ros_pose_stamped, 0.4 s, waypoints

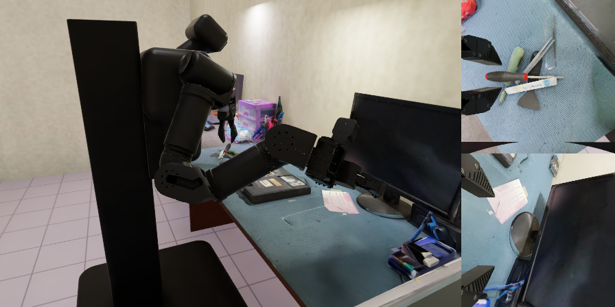R 376 -447 137, 76 31 -57, 38 -93 0, 108. L 302 368 73, 9 10 -99, -77 63 -1, 39. Camera -247 -1026 500, 36 88 -32, 93 -38 0
right_pose: {position: {x: 0.3757, y: -0.4471, z: 0.1368}, orientation: {x: -0.869, y: -0.169, z: -0.456, w: 0.091}}
right_gripper: {position: 0.1078}
left_pose: {position: {x: 0.3017, y: 0.3679, z: 0.0730}, orientation: {x: -0.427, y: 0.901, z: 0.027, w: 0.064}}
left_gripper: {position: 0.0393}

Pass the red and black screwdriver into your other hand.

left_pose: {position: {x: 0.3040, y: 0.3725, z: 0.0387}, orientation: {x: -0.428, y: 0.901, z: 0.030, w: 0.063}}
left_gripper: {position: 0.0387}
